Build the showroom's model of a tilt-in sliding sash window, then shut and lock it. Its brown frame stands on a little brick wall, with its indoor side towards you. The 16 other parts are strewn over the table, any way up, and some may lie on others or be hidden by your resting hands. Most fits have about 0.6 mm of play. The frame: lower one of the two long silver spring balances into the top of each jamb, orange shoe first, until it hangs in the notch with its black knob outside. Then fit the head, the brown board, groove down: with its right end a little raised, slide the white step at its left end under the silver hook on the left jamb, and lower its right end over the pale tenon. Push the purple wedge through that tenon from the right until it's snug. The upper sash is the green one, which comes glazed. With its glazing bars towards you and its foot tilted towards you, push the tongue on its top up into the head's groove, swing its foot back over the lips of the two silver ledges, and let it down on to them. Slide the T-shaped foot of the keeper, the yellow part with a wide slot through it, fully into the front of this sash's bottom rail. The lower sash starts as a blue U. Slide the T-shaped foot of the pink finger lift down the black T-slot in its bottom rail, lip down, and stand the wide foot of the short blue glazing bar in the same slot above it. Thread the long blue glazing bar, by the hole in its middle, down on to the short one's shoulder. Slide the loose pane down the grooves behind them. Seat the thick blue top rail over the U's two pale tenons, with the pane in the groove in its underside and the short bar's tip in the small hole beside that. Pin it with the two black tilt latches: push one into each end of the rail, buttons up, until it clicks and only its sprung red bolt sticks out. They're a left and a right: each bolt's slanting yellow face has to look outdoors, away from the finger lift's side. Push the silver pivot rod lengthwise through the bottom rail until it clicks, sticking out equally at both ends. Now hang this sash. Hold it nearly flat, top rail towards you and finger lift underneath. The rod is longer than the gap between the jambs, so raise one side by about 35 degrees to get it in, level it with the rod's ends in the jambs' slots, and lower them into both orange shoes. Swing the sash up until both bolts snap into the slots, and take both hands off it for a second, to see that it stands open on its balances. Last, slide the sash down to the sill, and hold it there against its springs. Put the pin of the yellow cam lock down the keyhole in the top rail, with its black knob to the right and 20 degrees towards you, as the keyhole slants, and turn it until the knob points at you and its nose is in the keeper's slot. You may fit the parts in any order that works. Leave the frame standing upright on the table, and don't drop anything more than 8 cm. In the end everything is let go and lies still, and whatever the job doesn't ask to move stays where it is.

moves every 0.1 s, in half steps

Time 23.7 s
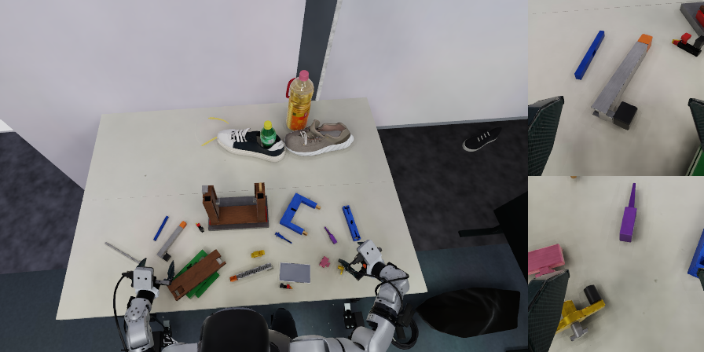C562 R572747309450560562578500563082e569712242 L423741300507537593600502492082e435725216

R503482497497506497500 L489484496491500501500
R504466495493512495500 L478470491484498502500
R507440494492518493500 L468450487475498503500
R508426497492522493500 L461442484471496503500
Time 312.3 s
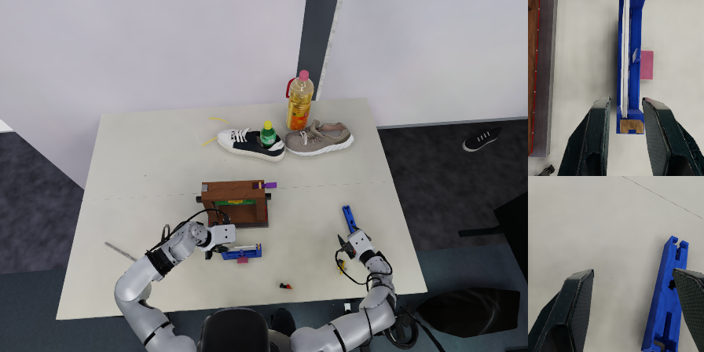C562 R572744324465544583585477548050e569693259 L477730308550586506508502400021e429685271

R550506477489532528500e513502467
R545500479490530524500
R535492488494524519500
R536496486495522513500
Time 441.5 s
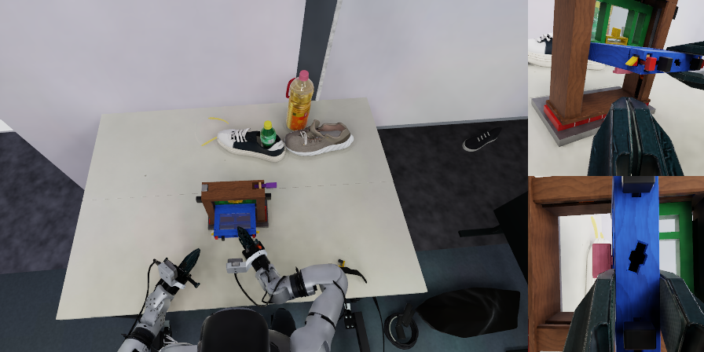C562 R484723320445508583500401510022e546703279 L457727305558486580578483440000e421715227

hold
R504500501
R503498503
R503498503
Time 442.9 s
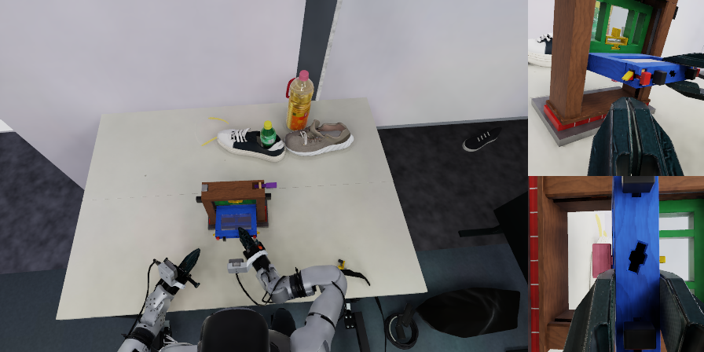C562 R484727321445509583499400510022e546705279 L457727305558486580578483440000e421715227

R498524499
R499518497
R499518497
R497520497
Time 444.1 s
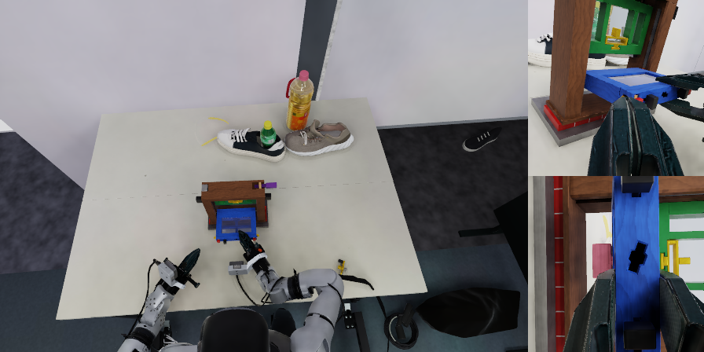C562 R484734321445508583499400509022e545709277 L457727305558486580578483440000e421715227

R501506498
R501506498
R501504498
hold
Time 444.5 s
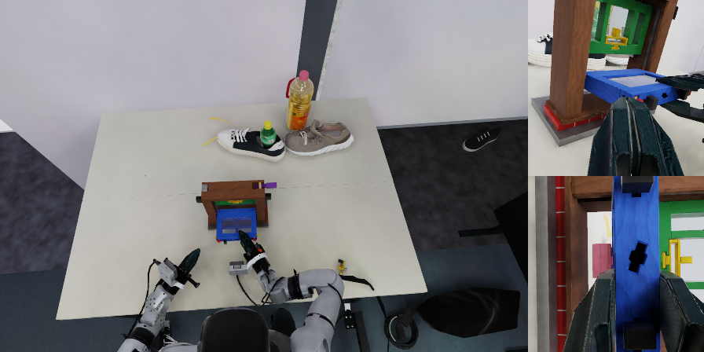C562 R484734321445508583499400509022e545709277 L457727305558486580578483440000e421715227

hold
hold
R498496499487500499490
R499488502477500499490
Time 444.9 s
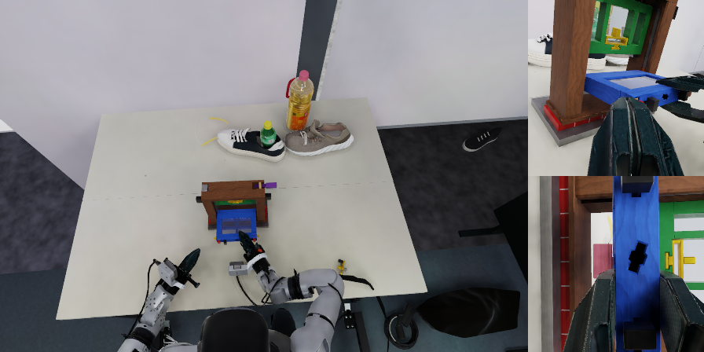C562 R484735320445510583499401511022e545709277 L457727305558486580578483440000e421715227

R500478506467500497490
R499476508460500497490
R497476507458500498490
R499478508457500500490
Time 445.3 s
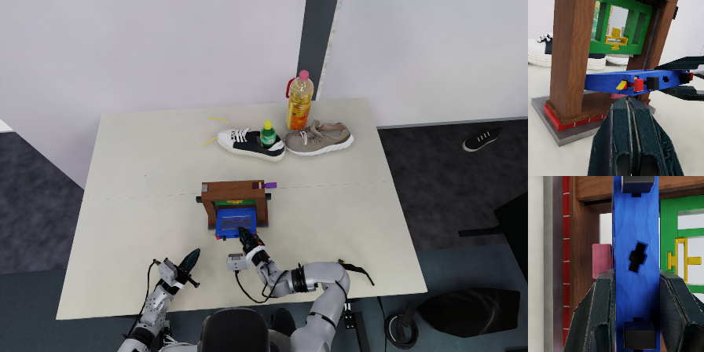C562 R484730322445530578497406534022e547699280 L457727305558486580578483440000e421715227

R500478511457500500490
R499478513457500500490
R498480514458502498490
R498480516458502498490
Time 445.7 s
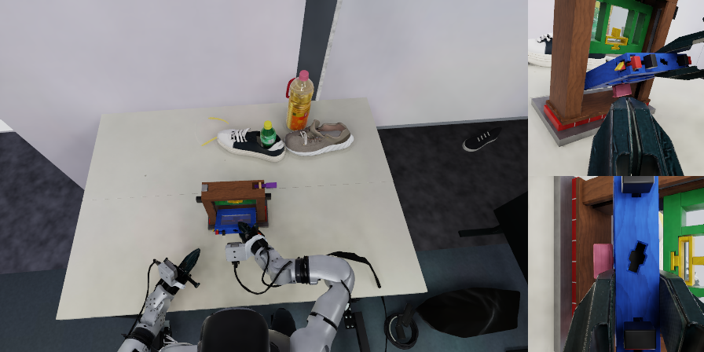C562 R484727324446550568495418556022e548692281 L457727305558486580578483440000e421715227

R500482517461502500490
R501480518462502502490
R501486513476502501490
R501490509488502502490
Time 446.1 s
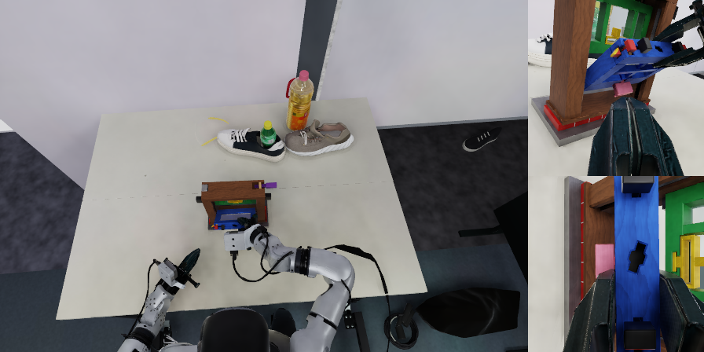C562 R484725326446561558494429570022e547687281 L457727305558486580578483440000e421715227

R500494504
R501494503
R501494503
R501494503
R500494504
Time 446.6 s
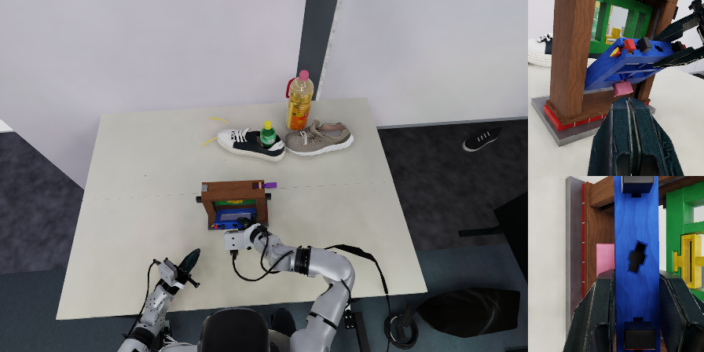C562 R484725326446562557495430571022e547687281 L457727305558486580578483440000e421715227

R501494503
R501496503
hold
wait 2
L521498513
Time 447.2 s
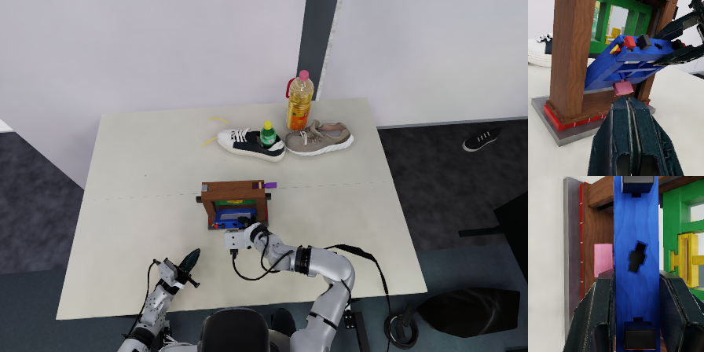C562 R484725326446562557495430571022e547687281 L457726305558486580579483441000e421715228

L543496526
L560496533
L557500529
L550500525
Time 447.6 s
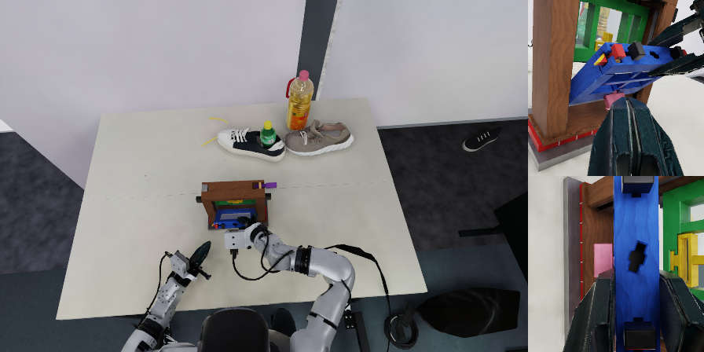C562 R484725326446562557496430571022e547687281 L465725310557486581579483441000e423718233

L540500518
L533500515
L527500513500500500500
L523498512
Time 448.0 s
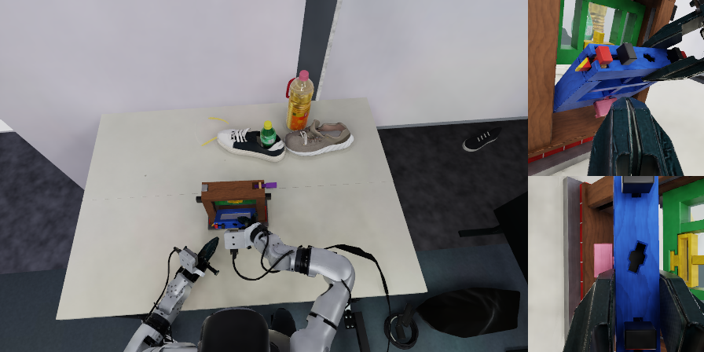C562 R484725326446562557496430571022e547687281 L470725313557486581579483441000e425721236

L520498510
L518498509
L520498510
L520498510
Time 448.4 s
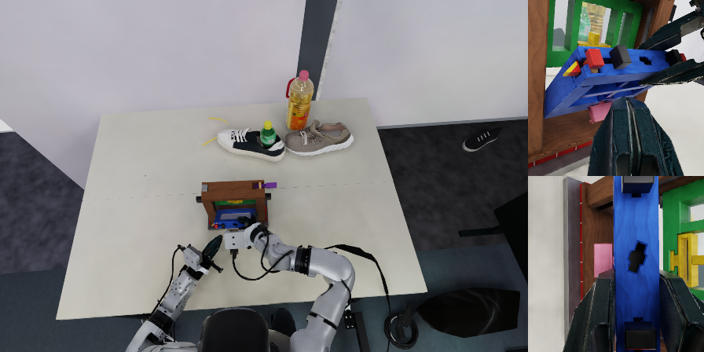C562 R484725326446562557496430571022e547687281 L473725315557486581579483441000e426722238

L517500507
L509500504
L506498502
L506498502
